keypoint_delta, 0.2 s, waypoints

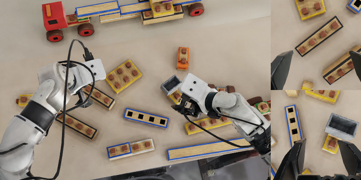R 116 834 251, -60 74 29, 46 2 89, 47. L -131 810 275, 25 95 19, 32 11 -94, 80. Camera 929, 0 95 32, 100 0 0

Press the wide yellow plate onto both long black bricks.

R504491504496497507503492513 L516518517531488526504496505
